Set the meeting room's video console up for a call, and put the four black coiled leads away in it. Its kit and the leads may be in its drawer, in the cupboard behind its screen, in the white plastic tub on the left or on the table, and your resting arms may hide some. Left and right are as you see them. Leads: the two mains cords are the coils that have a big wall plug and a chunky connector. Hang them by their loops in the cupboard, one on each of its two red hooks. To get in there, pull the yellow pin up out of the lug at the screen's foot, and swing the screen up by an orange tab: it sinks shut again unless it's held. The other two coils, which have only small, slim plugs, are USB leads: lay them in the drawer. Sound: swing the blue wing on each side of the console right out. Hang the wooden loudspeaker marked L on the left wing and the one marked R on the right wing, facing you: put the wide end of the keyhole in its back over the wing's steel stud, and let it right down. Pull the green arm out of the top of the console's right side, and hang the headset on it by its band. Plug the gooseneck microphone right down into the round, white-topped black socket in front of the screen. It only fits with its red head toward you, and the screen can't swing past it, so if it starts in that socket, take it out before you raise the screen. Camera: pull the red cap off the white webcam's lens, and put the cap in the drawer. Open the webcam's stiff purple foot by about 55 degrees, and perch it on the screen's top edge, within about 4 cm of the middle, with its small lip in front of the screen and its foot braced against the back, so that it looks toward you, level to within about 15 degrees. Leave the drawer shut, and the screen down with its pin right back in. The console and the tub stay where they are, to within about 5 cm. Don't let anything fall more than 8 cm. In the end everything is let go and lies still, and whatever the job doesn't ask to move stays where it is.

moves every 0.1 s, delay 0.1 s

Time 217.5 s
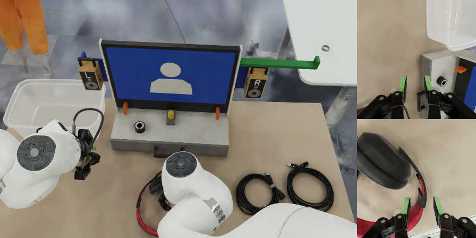C555 R501749331500600499588499453039e572623258 L434715369503588547506453588031e372621244

R500506500
R500506500
R500508500
R500508500
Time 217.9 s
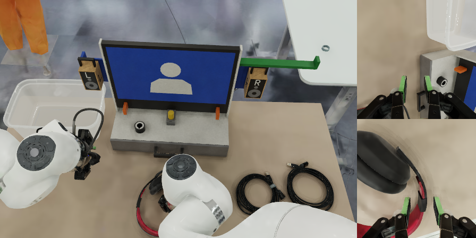C555 R501751331500600499588499453039e571623259 L434715369503588547506453588031e372621245

R500505500
hold
hold
R500500500501500500461
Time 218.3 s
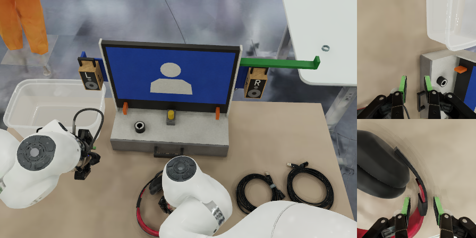C555 R501753331500600499588499453039e571623260 L434715369503588547506453588031e372621245

R500500500501500500461
R500500500500500500463
R500500500500500500472
R500500500500500500481
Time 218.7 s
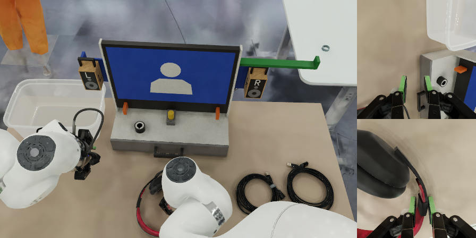C555 R501753331501600500588500453018e571623260 L434715369503588547506453588031e372621245

R500500499500500500484
R500501499500500500484
R499501499500500500485
hold
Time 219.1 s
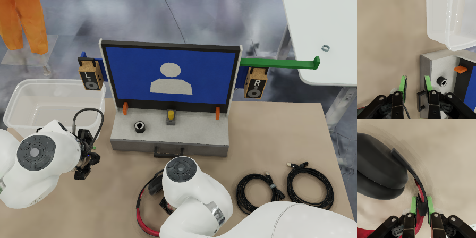C555 R501753331500600500588500453015e571623259 L434715369503588547506453588031e372621245

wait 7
R500486499
R500471499
R500459499
R502474499499500500488
R500477503500502502489
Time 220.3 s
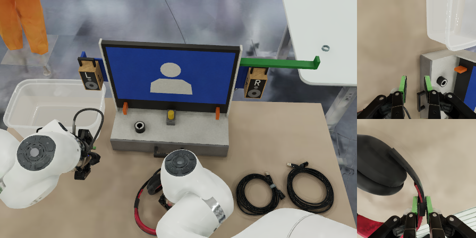C555 R501743330501600500588499453011e573622254 L434715369503588547506453588031e372621245

R501472503500503503489
R501459503501503504489
R501472500500502502490
R501477501500505504490
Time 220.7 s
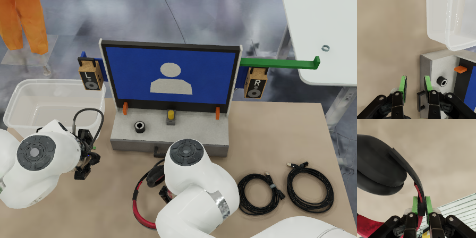C555 R501732331497600501587503450011e575621247 L434715369503588547506453588031e372621245

R499472503500508507490
R500458503502508510490
R501472499501504506490
R501478500500505505490
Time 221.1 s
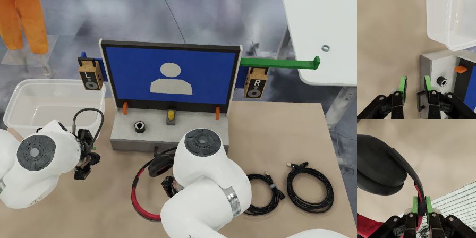C555 R500720331489599502581511442011e578620239 L434715369503588547506453588031e372621245

R499473503500507507490
R500458504501508510490
R502471499501505506490
R501477500501505505490
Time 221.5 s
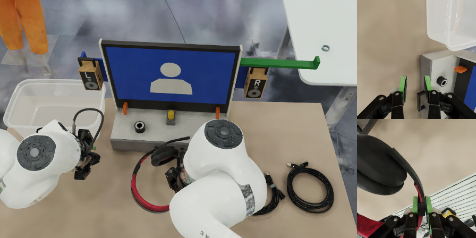C555 R501707331479598505574519435011e581621231 L434715369503588547506453588031e372621244

R499473503501508507490
R500459503501509509490
R501472499501505506490
R504479502500505506490 L514504504498501500500
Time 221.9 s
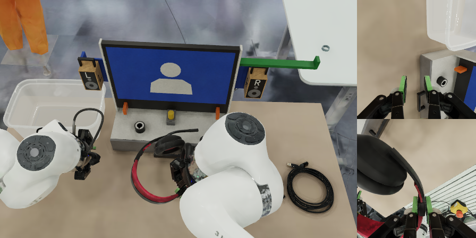C555 R500696331470595509565527429011e584622225 L434715369503588547506453588031e372621245

R507476506500508509490 L527509509
R510466506501508510490 L534512513497500500500
R516473504500508509490 L532512513497499500500
R521483508499508510490 L531510511497500500500
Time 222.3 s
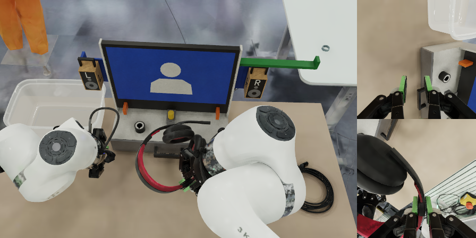C555 R503686332461591513553534422011e587623220 L445719372503590544506455589031e379621253

R524486512499508510490 L531510510497500500500
R527489512499507510490 L532511511497500500500
R529493512499507510490 L530511512497500500500
R535497514498507511490 L531510512496500500500
